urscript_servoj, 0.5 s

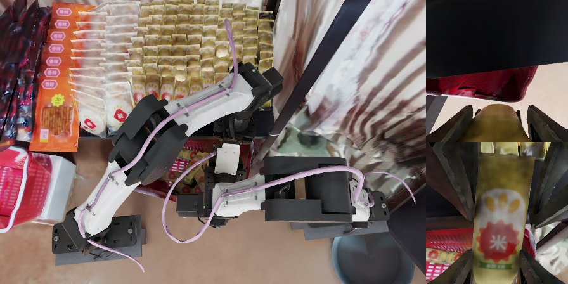R joints 83 122 58 -35 57 98, 174 -33 3, 83 -18 -53, -19 -98 4, 35. L joints -57 138 111 -75 6 -41, 210 -46 24, -19 11 -98, -28 -96 -6, 44. Camera -25 25 840, 27 -3 -96, -10 -100 0
servoj([1.4526, 2.1367, 1.0135, -0.6111, 1.0019, 1.7180]) # right
rq_move(155) # right
servoj([-1.0006, 2.4023, 1.9388, -1.3077, 0.0992, -0.7094]) # left
rq_move(130) # left

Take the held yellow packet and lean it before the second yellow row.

servoj([1.4555, 2.1407, 1.0138, -0.6114, 1.0010, 1.7186]) # right
rq_move(162) # right
servoj([-0.9991, 2.3979, 1.9380, -1.3073, 0.1005, -0.7075]) # left
rq_move(158) # left
